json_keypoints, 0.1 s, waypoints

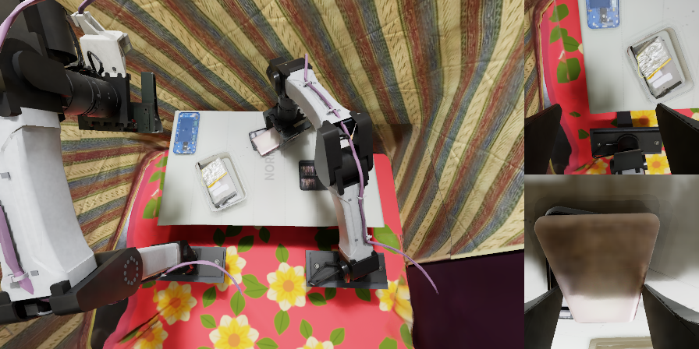R 403 -22 22, -6 -1 -100, -83 -56 6, 72. L 274 269 306, 47 -1 -88, -3 -100 -1, 87. Camera 43 0 714, 30 3 -95, 3 -100 -2
{"right": {"points": [410.0, -19.9, 141.6, 440.9, 4.0, 19.2, 364.6, -47.2, 24.5]}, "left": {"points": [216.7, 269.5, 411.8, 271.8, 215.1, 305.7, 275.3, 322.0, 306.6]}}

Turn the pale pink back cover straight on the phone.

{"right": {"points": [411.3, -14.0, 151.7, 448.8, 0.1, 30.9, 368.9, -28.2, 32.6]}, "left": {"points": [216.7, 269.5, 411.9, 271.8, 215.1, 305.7, 275.4, 322.0, 306.7]}}
